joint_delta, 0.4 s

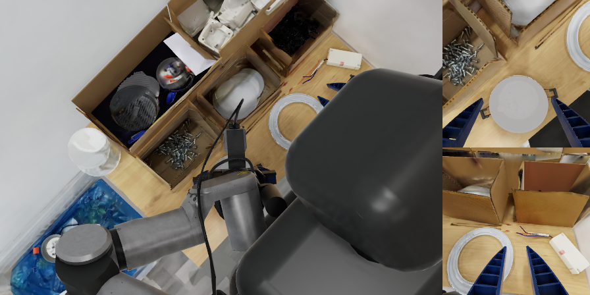R joints 57 -22 14 -120 31 0 -51, 162 -252 69, 80 7 -60, 10 -100 1, 30. L joints -64 33 -104 -124 24 73 10, 197 11 55, 24 -21 -95, -67 -74 0, 102. Camera 131 118 1226, 10 -11 -99, -73 -68 0

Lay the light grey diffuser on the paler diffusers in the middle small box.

R500500500500500500500501 L550500519527478495540501
